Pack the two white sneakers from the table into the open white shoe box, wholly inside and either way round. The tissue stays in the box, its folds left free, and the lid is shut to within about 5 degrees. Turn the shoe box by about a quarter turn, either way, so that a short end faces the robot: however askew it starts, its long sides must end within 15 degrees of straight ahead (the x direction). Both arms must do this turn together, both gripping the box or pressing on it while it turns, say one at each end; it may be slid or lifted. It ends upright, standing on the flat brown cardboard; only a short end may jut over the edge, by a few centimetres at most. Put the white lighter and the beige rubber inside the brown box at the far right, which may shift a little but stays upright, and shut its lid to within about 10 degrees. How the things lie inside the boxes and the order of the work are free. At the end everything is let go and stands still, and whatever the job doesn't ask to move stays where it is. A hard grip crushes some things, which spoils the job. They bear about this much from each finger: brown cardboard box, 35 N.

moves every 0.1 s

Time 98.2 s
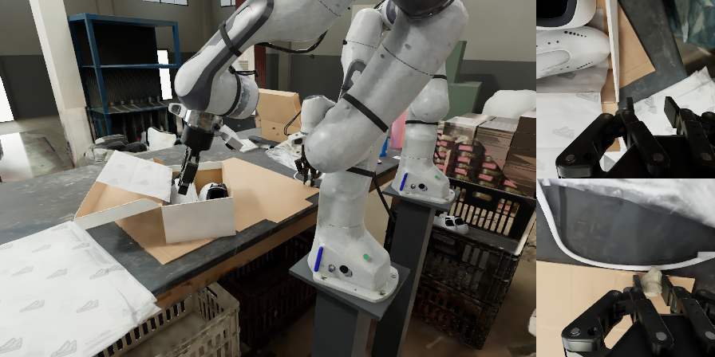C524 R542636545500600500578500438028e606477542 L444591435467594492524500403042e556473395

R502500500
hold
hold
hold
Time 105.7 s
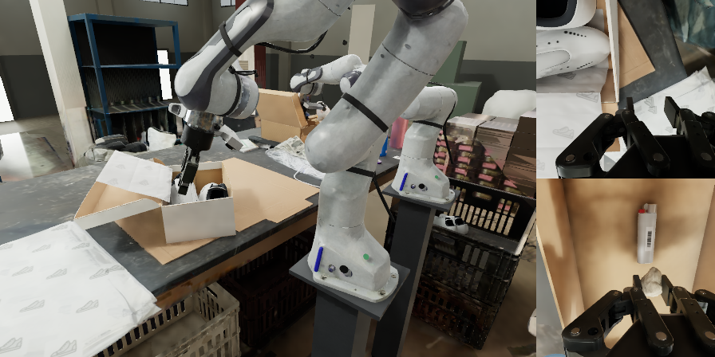C524 R541623710484599495427485433028e603539606 L444591435467594492524500403042e556473395

R485531502501498504490
R487532503501498504490e499533503
R490531503501498503490
R490527503502498503490
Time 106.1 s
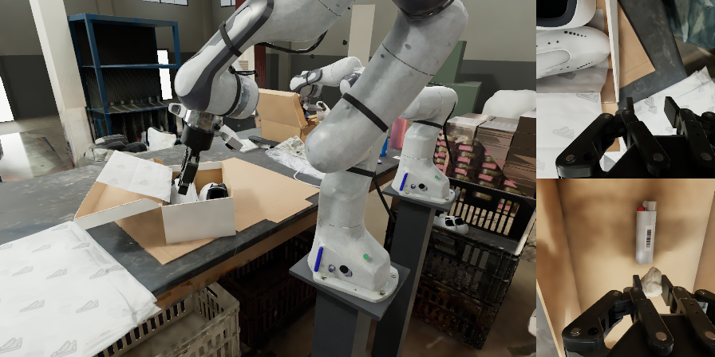C524 R540626710483598494427484434028e603541606 L444591435467594492524500403042e556473395

R490525503502498503490
R489523503501498503490e499523501
R490523502501498503490
R490523502501498503490e499523501
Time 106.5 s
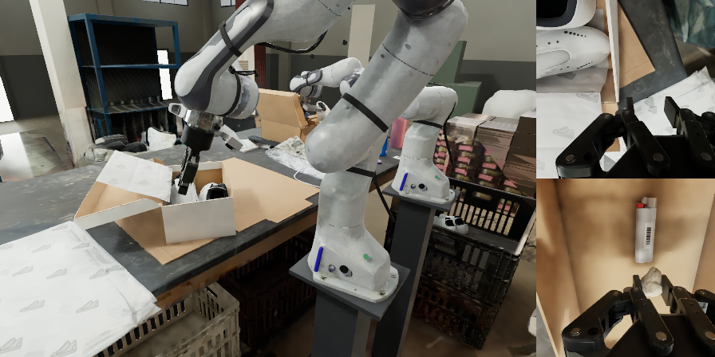C524 R539626710482598495427483433028e603542606 L444591435467594492524500403042e556473395

R493523501
R494519501
R496514500
R497507500
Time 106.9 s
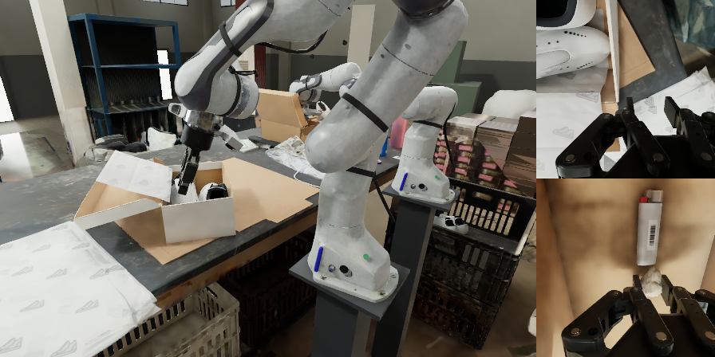C524 R537632710481598495428483433028e603547607 L444591435467594492524500403042e556473395

hold
R500498500
R501497499
R501498498
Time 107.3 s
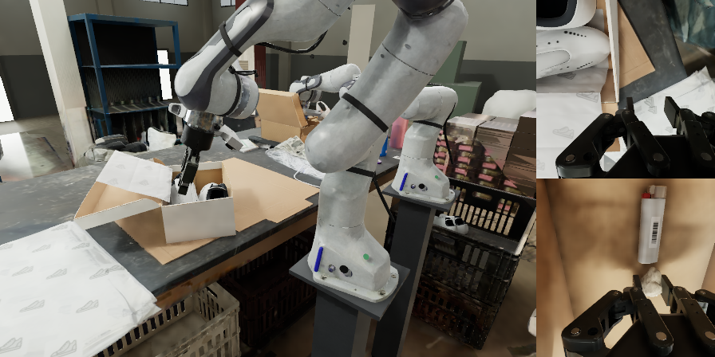C524 R537632711480598496429483432028e603549607 L444591435467594492524500403042e556473395

R501499497
R501499497
R501499496
R501499497
R501499497
R502499497
R502499497
R502499497
R501499497
R501499497
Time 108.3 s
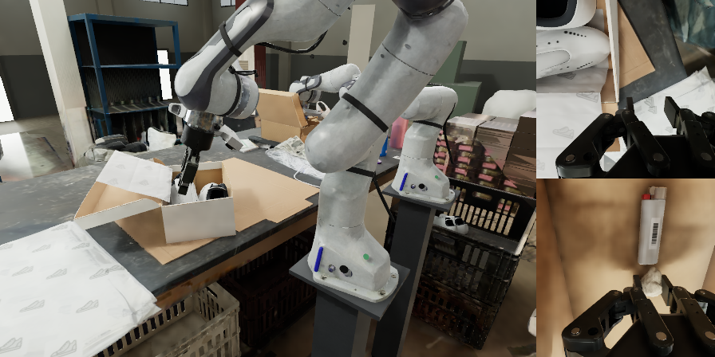C524 R537632711480598496429483432028e602548607 L444591435467594492524500403042e556473395

R501498498
R500498498
hold
hold
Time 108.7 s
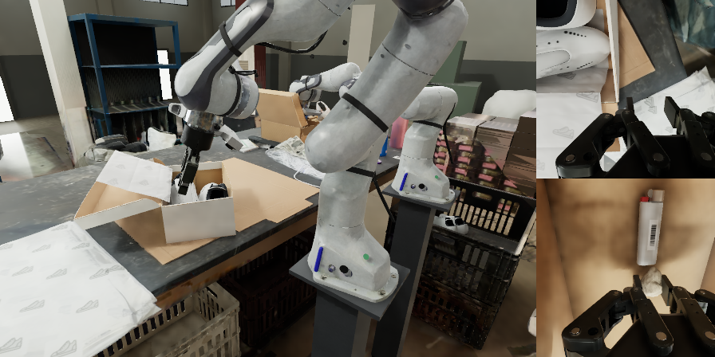C524 R537632710480598495429483432028e602547607 L444591435467594492524500403042e556473395

hold
hold
hold
hold
hold
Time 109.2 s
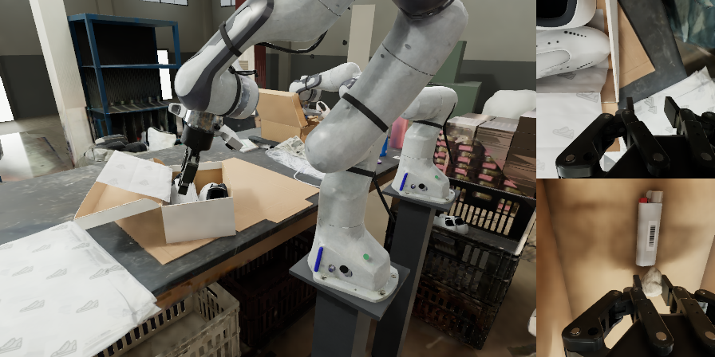C524 R537632710481598495429482432028e602547607 L444591435467594492524500403042e556473395

R500501501500500500519
R500501501500500500519
R500501501500500500519
R500500502500500500513
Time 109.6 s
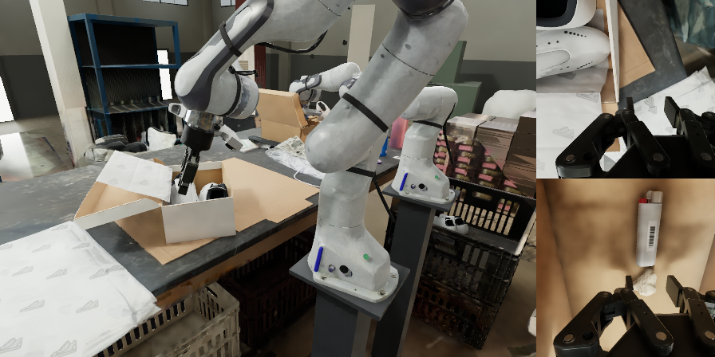C524 R537632710481598495429482432046e602547607 L444591435467594492524500403042e556473395

hold
R500500502e500502500
R499501503e500502500
R500501503
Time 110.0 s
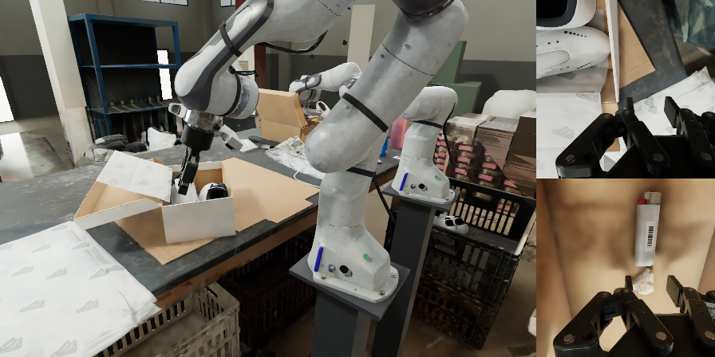C524 R537631710481598494429482432047e602547607 L444591435467594492524500403042e556473395

R500502503e500502500
R501503503
R501503502e500501500
R507488495e497464495
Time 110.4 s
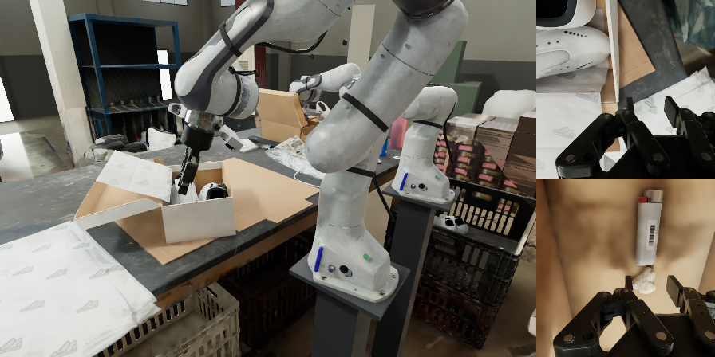C524 R537632710480598495429482432047e603547607 L444591435467594492524500403042e556473395

R513472488
R520454480
R526439470
R531430460
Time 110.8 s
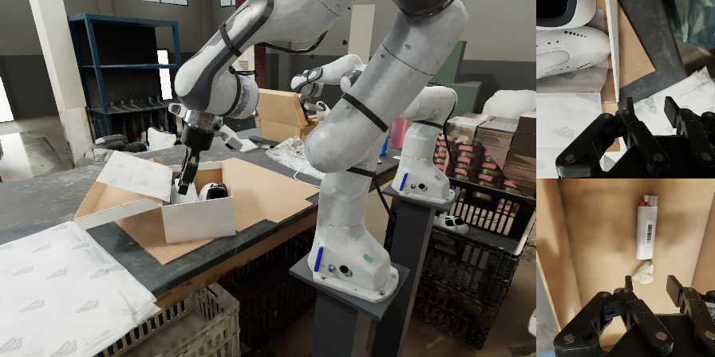C524 R540622710479598496428482433047e603535605 L444591435467594492524500403042e556473395

R527447461
R530450458
R532452457
R534449456
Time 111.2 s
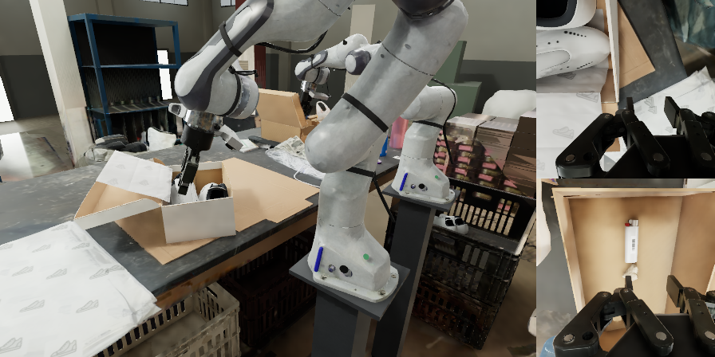C524 R546606703480598495428481433047e605515599 L444591435467594492524500403042e556473395

R531447453
R528448449
R520450439501499499487
R514453431501499498487
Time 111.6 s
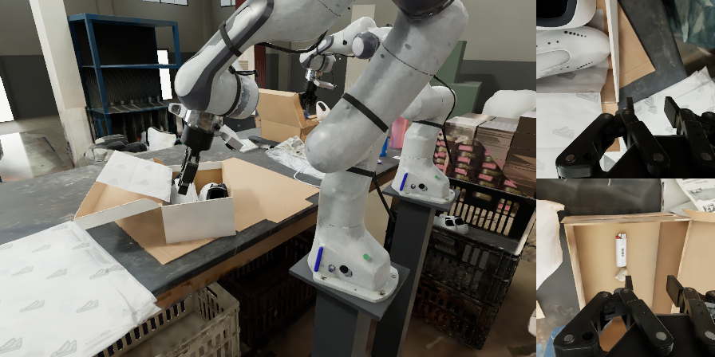C524 R549590694479598495429481433040e609500590 L444591435467594492524500403042e556473395

R509455424501499498477
R507456421501500498489
R506457421501501499480
R507458421501502500489
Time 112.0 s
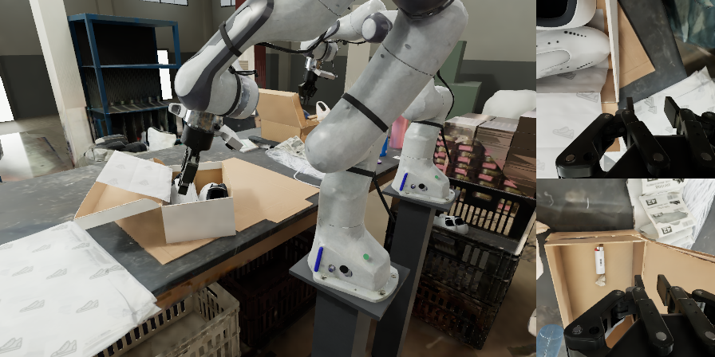C524 R547576677481598494430482431019e613486576 L444591435467594492524500403042e556473395

R507460423502502499480
R507463424503502499490
R500476429508501495487
R494488434513500493500
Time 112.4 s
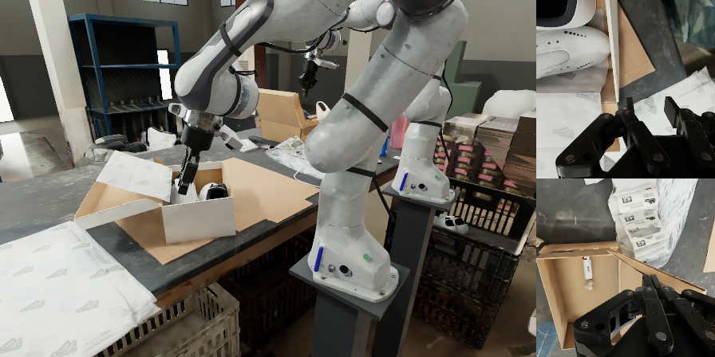C524 R545564661484599498428487431002e620477563 L444591435467594492524500403042e556473395

R494499448513500493500
R489510455515500492500
R489516462518500490500
R486520465521499489500
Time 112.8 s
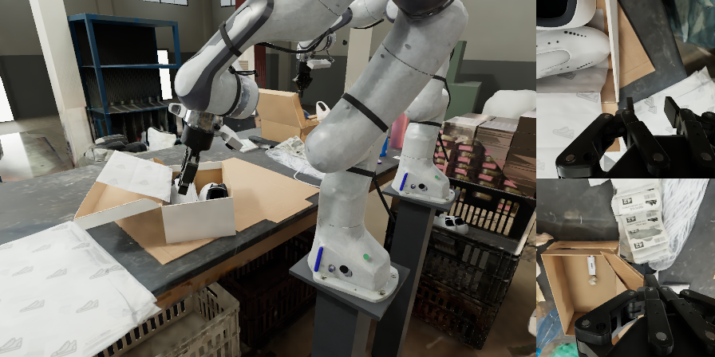C524 R539564651495599515428507431000e622474555 L444591435467594492524500403042e556473395

R482521463522498488500
R481520465521498489500
R481517470519498490500
R479514490514498493500
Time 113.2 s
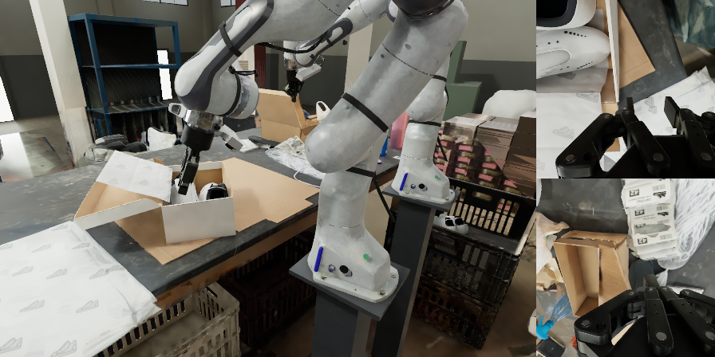C524 R530568644508593537431531435000e618475553 L444591435467594492524500403042e556473395

R476513508509498496500
R478512518505499497500
R485506532502499499500
R493501539500500499500
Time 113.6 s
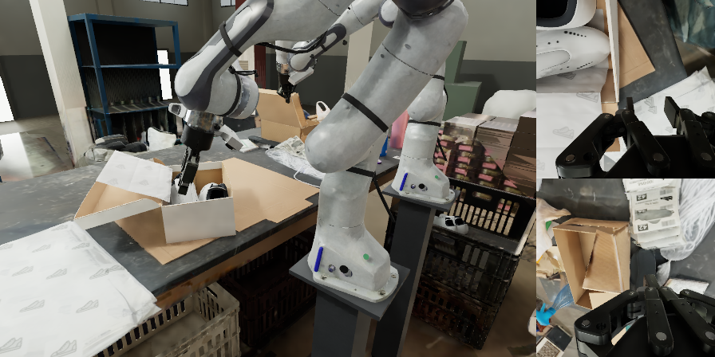C524 R523570649509590542432536437000e613477556 L444591435467594492524500403042e556473395

R501499533
R515494530496499500500
R525492524494499500500
R532489522492498501500
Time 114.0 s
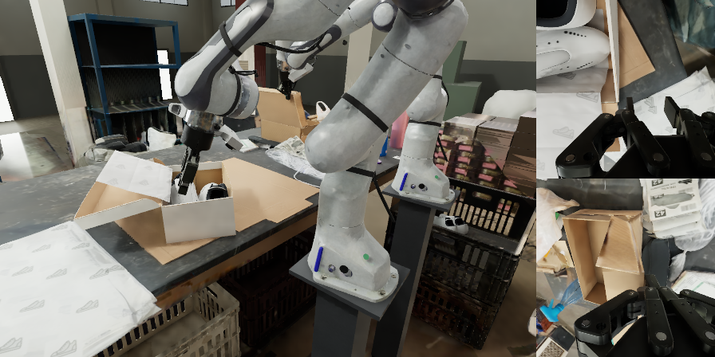C524 R525568659510590542431536438000e610480560 L444591435467594492524500403042e556473395

R537492523492498502500
R539496523492498503500
R539500520493498504500
R538507519493498504500
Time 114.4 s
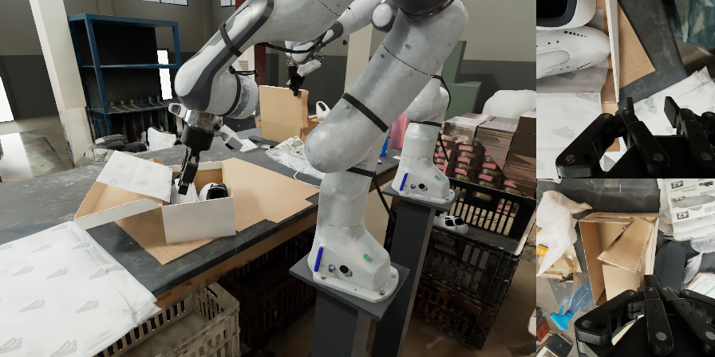C524 R536565671508593536430531436000e613480563 L444591435467594492524500403042e556473395

R536512519494498505500
R534515519494497506500
R532523520494497507500
R532529520494497507500
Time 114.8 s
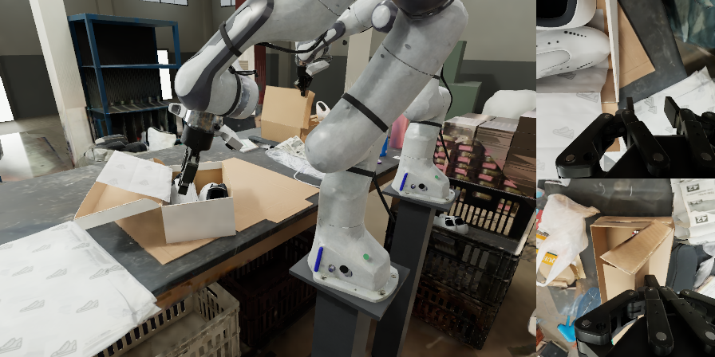C524 R546567680505595531429525435000e615480566 L444591435467594492524500403042e556473395

R531533519495498507500
R528538516495498507500
R526541514495498507500
R524542512496498507500
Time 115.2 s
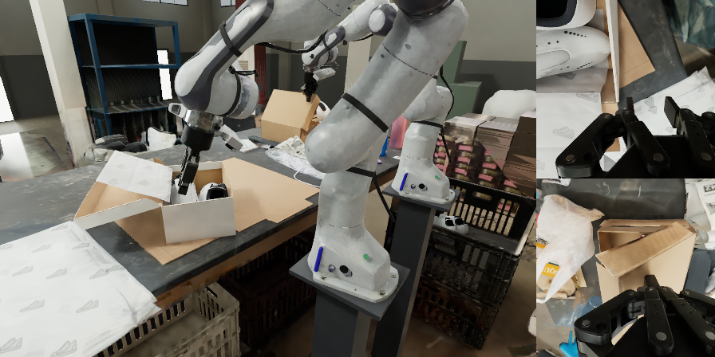C524 R555576688500596526427518434000e615483572 L444591435467594492524500403042e556473395

R522545510497498505500
R520547508498498504500
R518547505499498503500
R512534500499498503500
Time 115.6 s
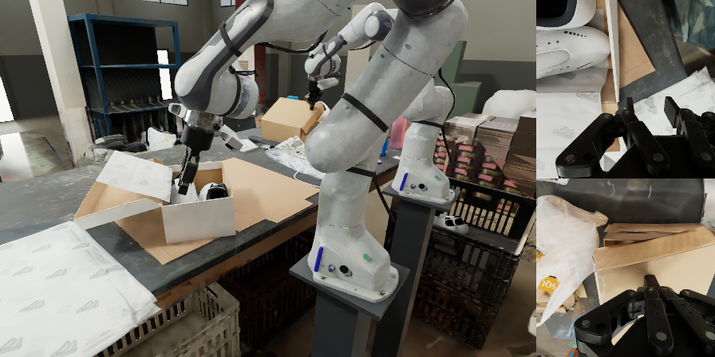C524 R560589693499597525427516433000e614487578 L444591435467594492524500403042e556473395

R511531499500498503500
R510526498500498503500
R510525498500498503500
R510524497500498502500
